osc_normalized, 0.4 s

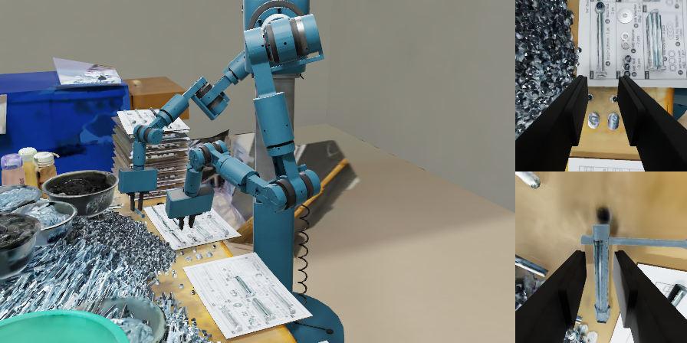R 517 -156 22, 11 7 -99, -84 -52 -13, 22. L 292 166 101, 18 -40 -90, -90 -43 1, 25. Base. Camera 100 1785 873, -2 -94 -34, -100 3 0

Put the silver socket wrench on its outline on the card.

[-0.012, 0.000, -0.032, 0.000, 0.003, -0.003, 0.40, 0.000, 0.000, 0.000, 0.000, 0.000, 0.000, 0.33, 0.000, 0.000, 0.000]
